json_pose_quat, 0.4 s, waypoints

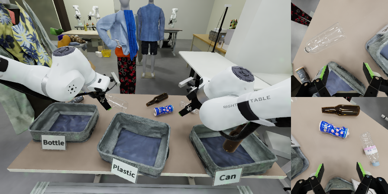R 480 -217 132, 50 21 -84, 59 -79 15, 88. L 500 214 146, 40 -15 -90, -76 -60 -23, 88. Camera -37 5 575, 82 -1 -58, 1 -100 3
{"right": {"position": [0.480, -0.217, 0.132], "rotation": [0.015, -0.904, -0.321, -0.282], "gripper": 0.088}, "left": {"position": [0.500, 0.214, 0.146], "rotation": [0.023, -0.868, 0.445, -0.217], "gripper": 0.088}}

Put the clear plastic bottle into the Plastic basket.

{"left": {"position": [0.571, 0.213, 0.142], "rotation": [0.055, -0.697, 0.709, -0.090]}}
